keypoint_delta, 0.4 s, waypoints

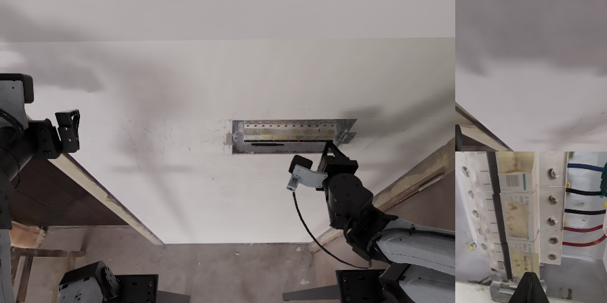R 231 674 326, 3 24 97, 3 -97 24, 0. L -319 481 295, -2 54 84, 100 1 1, 98. Camera 790, -1 91 42, 100 1 0

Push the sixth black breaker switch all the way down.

R505505497497503499495503499 L500500500500500500500500500
